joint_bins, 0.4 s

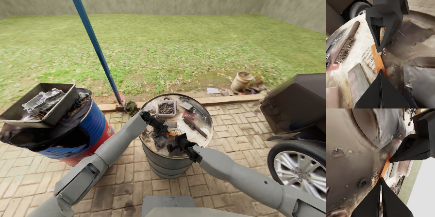R joints -15 -41 59 111 52 -32 31, 490 -36 18, 70 33 -64, 58 26 77, 2. L joints 27 29 -44 -80 -8 -20 72, 527 22 15, -20 -73 -66, -79 52 -34, 0. Torso joints -162. Base. Head 0 50. Camera 159 59 721, 64 0 -77, 0 -100 0

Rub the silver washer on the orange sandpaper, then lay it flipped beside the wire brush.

135 120 121 135 127 130 133 0 128 128 129 127 129 128 128 0 128 128 128 128 128 128
